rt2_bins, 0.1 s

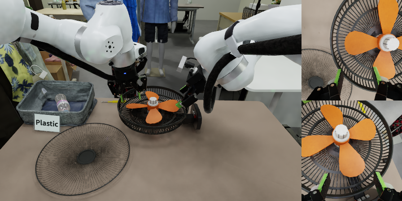R 598 -119 144, 31 55 -77, 94 -29 17, 88. L 554 78 175, 19 -9 -98, 12 -99 11, 62. Camera -50 3 570, 83 0 -56, 1 -100 2

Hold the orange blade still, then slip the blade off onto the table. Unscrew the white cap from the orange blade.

0 131 132 126 129 126 138 0 133 118 126 129 133 140 96
